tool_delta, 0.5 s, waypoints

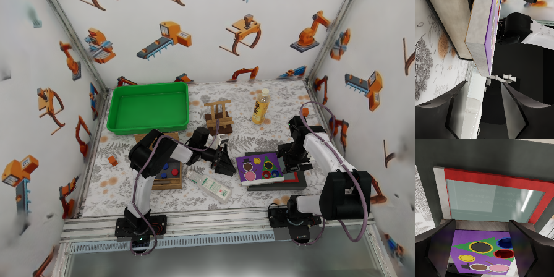R 298 878 410, 9 99 6, 13 5 -99, 70. L 80 883 384, 94 18 -31, 17 -98 -4, 45. Camera 950, -2 85 52, 100 2 0

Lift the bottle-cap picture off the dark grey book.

R498507500496499500501 L500500500500500500501
